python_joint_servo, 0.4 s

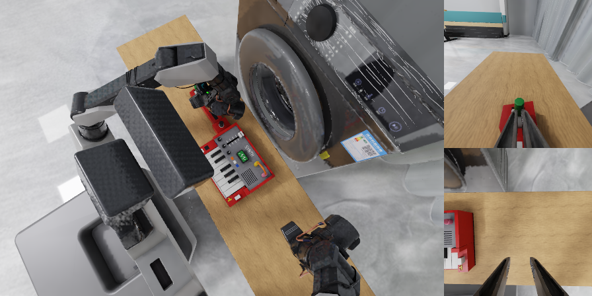R joints 5 91 -59 34 -1 6, 285 -314 493, 0 0 -100, -5 -100 0, 23. L joints -28 135 -95 62 52 -134, 340 284 405, 1 76 -65, 100 1 2, 0. Camera 186 -105 1167, 13 19 -97, 83 -56 0
right.servo_j([0.084, 1.595, -1.034, 0.594, -0.019, 0.110])
right.gripper.move(0.023)
left.servo_j([-0.494, 2.348, -1.661, 1.079, 0.904, -2.346])
left.gripper.move(0.000)

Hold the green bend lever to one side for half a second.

right.gripper.move(0.022)
left.servo_j([-0.548, 2.357, -1.773, 1.250, 0.891, -2.426])
